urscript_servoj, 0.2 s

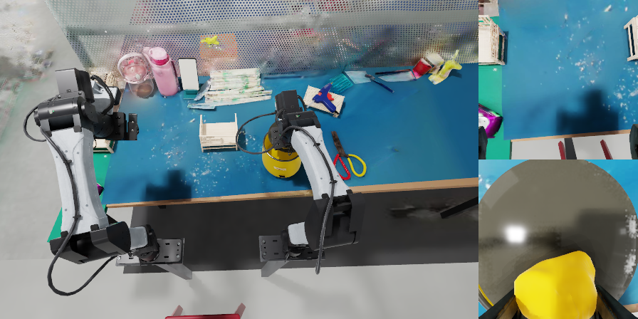R joints 8 78 69 -59 12 1, 308 -221 181, 39 -15 -91, 5 -98 18, 49. L joints 12 76 98 -85 6 12, 269 270 315, 47 0 -88, -2 -100 -1, 98. Camera -161 -34 940, 47 -3 -88, -3 -100 2
servoj([0.1386, 1.3669, 1.2094, -1.0357, 0.2023, 0.0172]) # right
rq_move(128) # right
servoj([0.2049, 1.3284, 1.7178, -1.4814, 0.0986, 0.2071]) # left
rq_move(0) # left

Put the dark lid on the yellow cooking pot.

servoj([0.2107, 1.3584, 1.1286, -1.0157, 0.2436, 0.1244]) # right
rq_move(237) # right
